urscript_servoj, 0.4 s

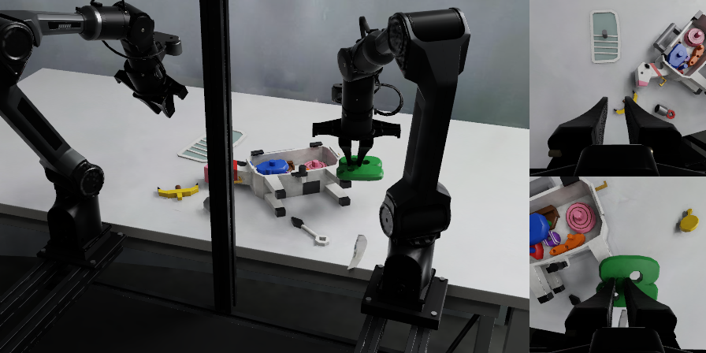R joints 38 87 -49 -8 44 25, 262 -161 111, 24 3 -97, 19 -98 2, 12. L joints -20 62 -45 11 54 -15, 237 223 183, 45 -13 -88, -29 -96 0, 22. Camera -943 -322 740, 84 24 -49, 27 -96 0
servoj([0.6716, 1.5235, -0.8547, -0.1459, 0.7721, 0.4406]) # right
rq_move(223) # right
servoj([-0.3516, 1.0864, -0.7940, 0.1886, 0.9385, -0.2682]) # left
rq_move(199) # left

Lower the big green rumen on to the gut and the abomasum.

servoj([0.7044, 1.6484, -1.0656, -0.0911, 0.8395, 0.2260]) # right
rq_move(255) # right
rq_move(198) # left
